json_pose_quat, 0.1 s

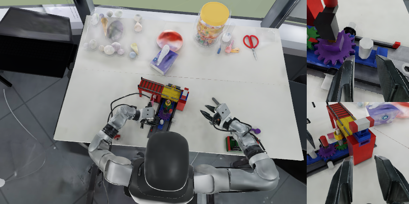R 298 -170 159, 61 70 -37, 76 -66 0, 27. L 260 29 48, 1 -85 -53, -100 -1 0, 25. Camera -41 37 993, 39 2 -92, 9 -100 2
{"right": {"position": [0.298, -0.170, 0.159], "rotation": [0.233, -0.753, -0.343, -0.511], "gripper": 0.027}, "left": {"position": [0.260, 0.029, 0.048], "rotation": [0.342, 0.622, -0.613, 0.346], "gripper": 0.025}}

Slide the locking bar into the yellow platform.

{"left": {"position": [0.260, 0.035, 0.057], "rotation": [0.350, 0.615, -0.612, 0.353]}}
